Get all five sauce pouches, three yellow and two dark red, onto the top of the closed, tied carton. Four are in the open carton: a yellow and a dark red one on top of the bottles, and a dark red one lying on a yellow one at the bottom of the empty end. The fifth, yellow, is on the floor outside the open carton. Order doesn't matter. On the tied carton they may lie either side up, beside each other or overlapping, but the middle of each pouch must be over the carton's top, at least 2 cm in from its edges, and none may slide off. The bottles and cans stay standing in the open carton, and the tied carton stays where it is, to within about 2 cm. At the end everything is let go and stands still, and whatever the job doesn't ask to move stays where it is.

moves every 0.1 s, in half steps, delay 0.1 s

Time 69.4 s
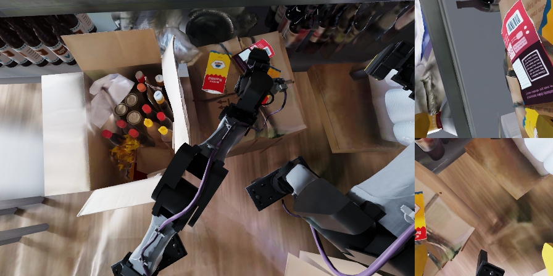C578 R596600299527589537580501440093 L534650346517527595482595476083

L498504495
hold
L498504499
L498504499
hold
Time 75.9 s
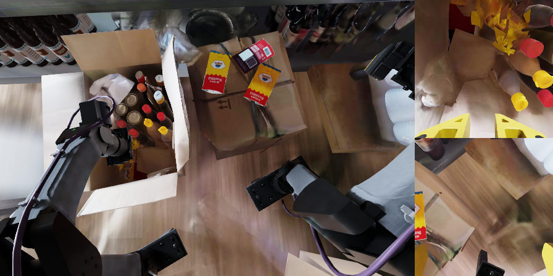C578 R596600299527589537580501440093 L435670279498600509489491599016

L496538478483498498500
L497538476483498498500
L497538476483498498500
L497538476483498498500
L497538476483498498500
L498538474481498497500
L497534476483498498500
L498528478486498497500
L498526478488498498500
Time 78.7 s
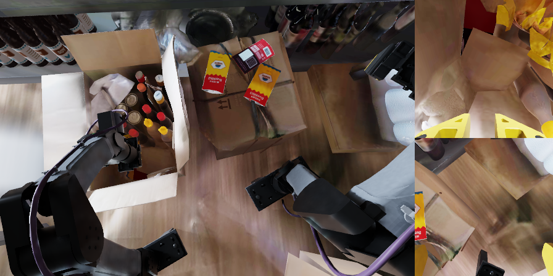C578 R596600299527589537580501440093 L437687274501600498486502599016

L528580515506502506500
L528586511504502505500
L527588513506502506500
L525584516506502506500
L525584513506502506500
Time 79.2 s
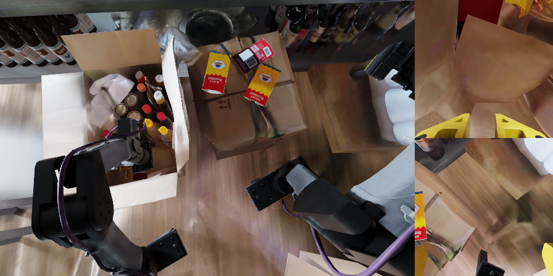C578 R596600299527589537580501440093 L442704273501600498486502599016

L526584512505502503500
L525584509504502502500
L525586504500502500500
L526584507499502497500
L526582514501502494500
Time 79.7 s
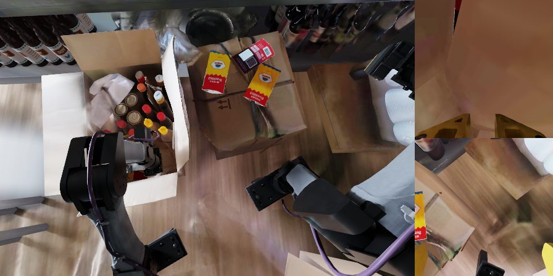C578 R596600299527589537580501440093 L447722270501600494486506599016

L527578517502502492500
L528572515502502492500
L528564511499502493500
L526552512499502493500
L521536511501504494500
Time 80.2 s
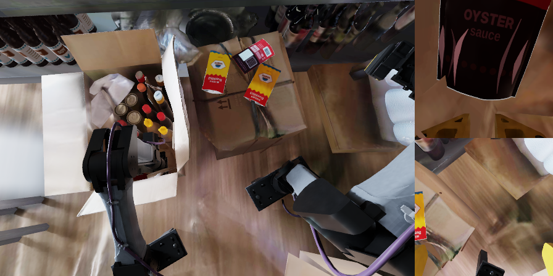C578 R596600299527589537580501440093 L450737268505599491485510598016

L519528510
L519526508500504496500
L519528508
L518526505
L517522502
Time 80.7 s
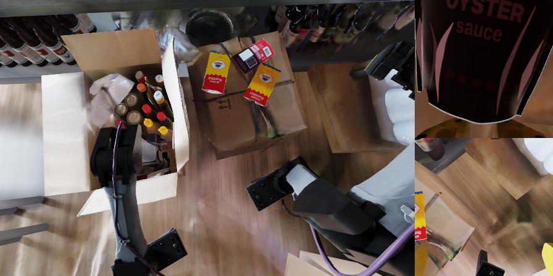C578 R596600299527589537580501440093 L451743269508599491485510598016

L517520502499504497500
L516520504
L515518506
L513514505
L512510504
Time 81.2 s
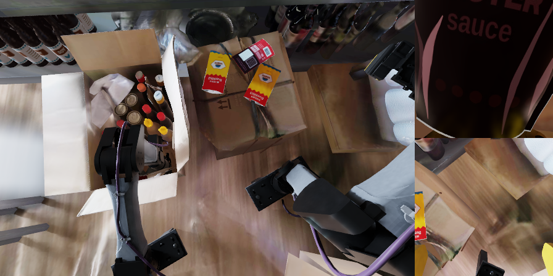C578 R596600299527589537580501440093 L452746268509599491486511598016

L512506504
L510506503
L510506503
L510506503
L510506503
L510506503
L510504503
L506502501
hold
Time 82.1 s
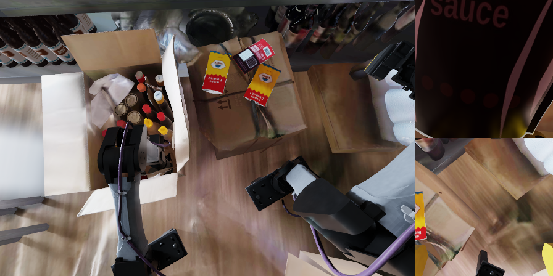C578 R596600299527589537580501440093 L453747269509599491487510599016

hold
hold
L490508497497500505500
L480516496496500512500
L464528492493502521500
L446532487492502532500
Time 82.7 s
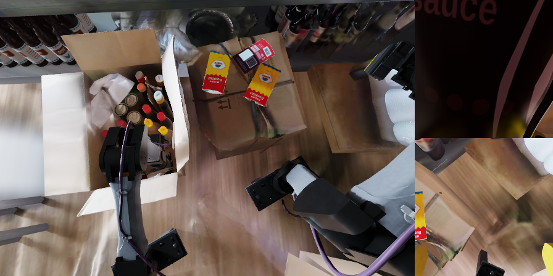C578 R596600299527589537580501440093 L453749269508599491487510599016

L433524484490502540500
L426516478490502544500
L422504476488502548500
L420496475489502549500
L424488486494502549500
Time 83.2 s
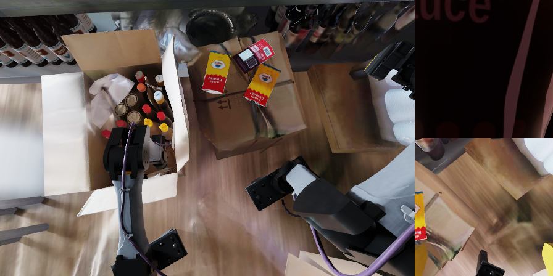C578 R596600299527589537580501440093 L446753269491599489487510599016

L421484494498500549500
L427482513510500544500
L428478532521500541500
L428474545529500539500
L426470558534500539500
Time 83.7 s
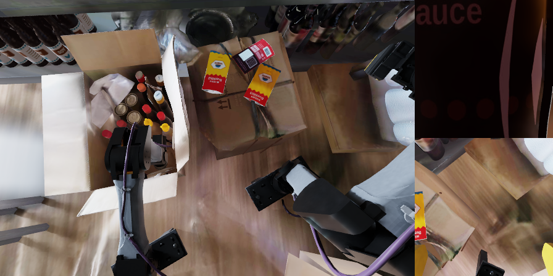C578 R596600299527589537580501440093 L442753271481598493488505599016

L423464574540500540500
L418458588546500541500
L426456590544500535500
L434458580541500529500
L454464564532500517500
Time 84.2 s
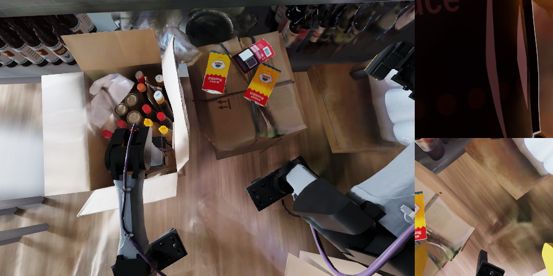C578 R596600299527589537580501440093 L441753277477597510489488599016

L473472549525500504500
L490474535517500493500
L505478528514502483500
L508458514506502481500
L510438503499504481500
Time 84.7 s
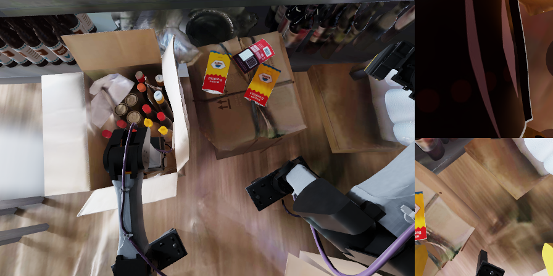C578 R596600299527589537580501440093 L441753280482597517487481597016

L504418500495504484500
L501408498492504486500
L488412493490500485506
L477420479488498484506
L461432467486496483515
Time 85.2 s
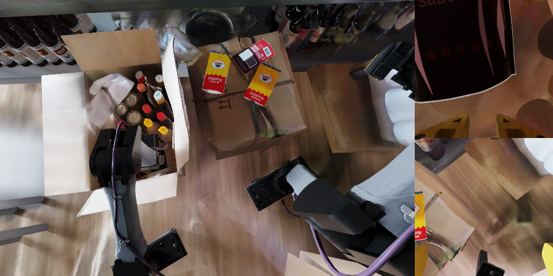C578 R596600299527589537580501440093 L443742279492599513485486598019

L452438463488494484511
L448450470489498487526
L454458480491504488520
L461466488494508490511
L471468498497508494500
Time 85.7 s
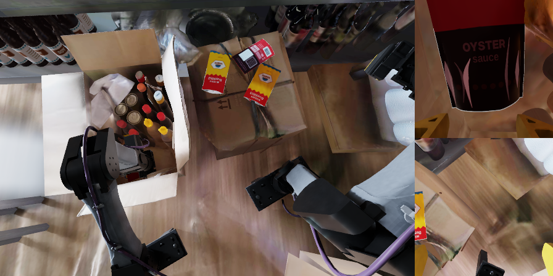C578 R596600299527589537580501440093 L434736272500600505478495597051

L473472513500508496523
L472474521502508496523
L469478524502506496513
L470482518
L476488510497504496513
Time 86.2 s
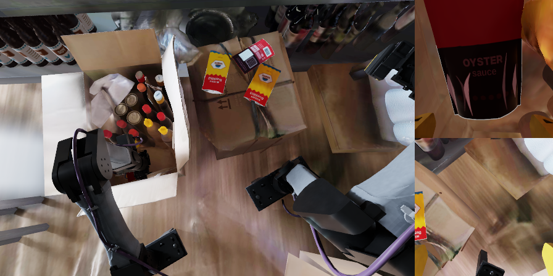C578 R596600299527589537580501440093 L431735273504600504480497598073

L482496504496506495513
L487498500495504497507
L490500493495504497500
L495502484495504497500
L496502482495504497500
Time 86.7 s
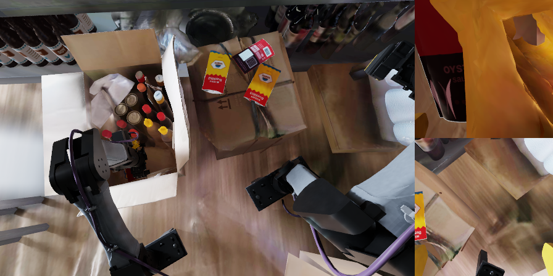C578 R596600299527589537580501440093 L428734276504600505480496598086

L495500484495502497500
L494500485495502497500
L494500485495502497500
L494500485
L494500485
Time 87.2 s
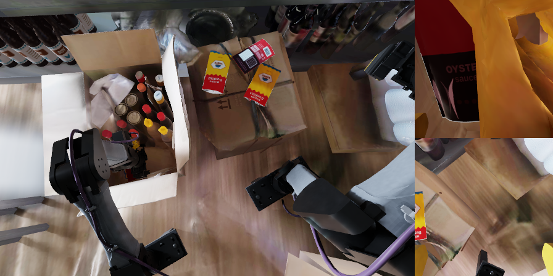C578 R596600299527589537580501440093 L429734276504600504481497598086

L493500487
L495500488
L496500491
L498500492
L498500492
L498500492
L498500492
L498500492
L497500494
L497500494
L497500494
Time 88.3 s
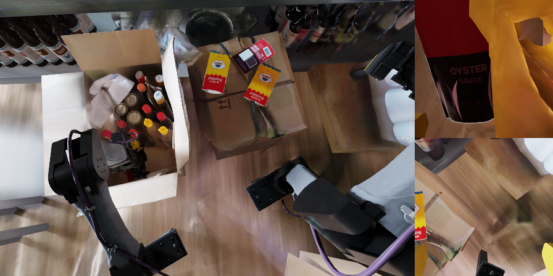C578 R596600299527589537580501440093 L428734275505600503481498598086

L497500494
L497500496
L497500496
L497500496
L497500496
L497500496
L499512493
L500522491496500500500
L504540488496498500500
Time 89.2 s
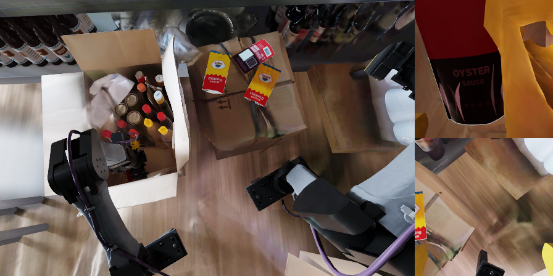C578 R596600299527589537580501440093 L428735274506600502481499598086

L505552491496498500500
L502550496
L500544504
L497530514
L496524512
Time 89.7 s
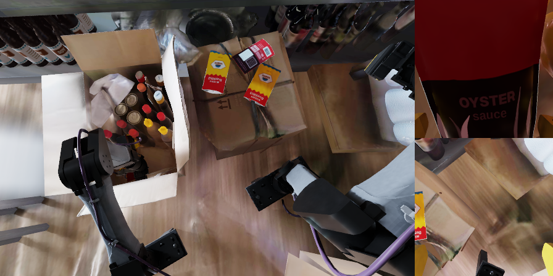C578 R596600299527589537580501440093 L429745271508600497482504598086

L496518512505498503500
L498512512505498503500
L497508514505498503500
L495506513505498503500
L495504513505498503495
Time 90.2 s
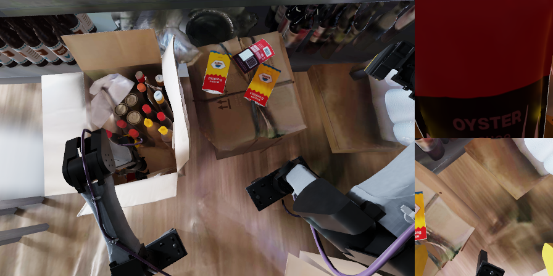C578 R596600299527589537580501440093 L429748271508600497482505598086

L496502512505498503495
L496500512505498503491
L497500510505498503491
L497500510505498503491
L498500508505498503491
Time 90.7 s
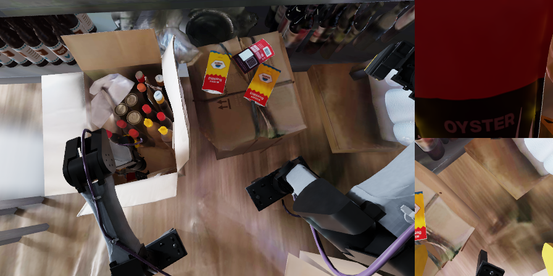C578 R596600299527589537580501440093 L429748272508600497481504598074

L498500508505498503491
L498500508504498505491
L496500507504498505491
L498500508505498503491
L498500508505498503491
